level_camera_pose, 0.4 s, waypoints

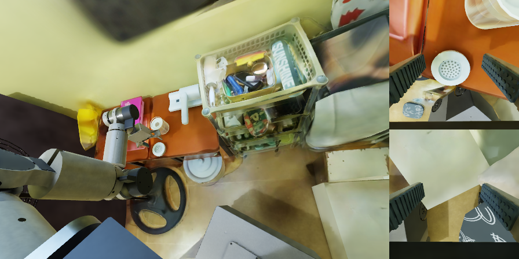R 423 824 -223, 13 97 18, 89 -3 -46, 76. L -512 788 291, 0 100 1, 93 0 38, 75. Base. Head 34 74. Camera 636, -32 87 37, 94 35 0
R606706194513597518589497454076 L372697323500600501593500538075 B500500500 E500500

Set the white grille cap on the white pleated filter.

L371700320500600500593500538076
